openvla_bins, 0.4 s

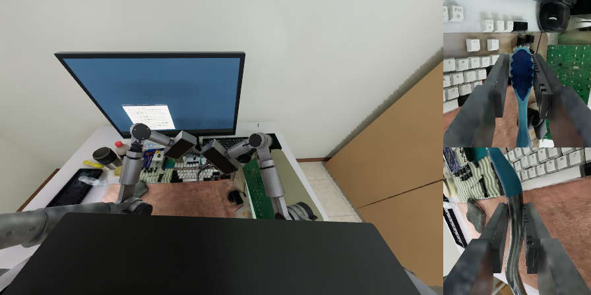R -97 101 603, -70 41 59, 68 64 36, 10. L -106 43 671, 68 35 64, 71 -50 -49, 16. Base. Head 0 50. Camera 666, 1 -66 -75

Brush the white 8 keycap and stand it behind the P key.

128 126 129 128 128 128 0 128 128 126 128 129 130 0 128 128 128 128 128
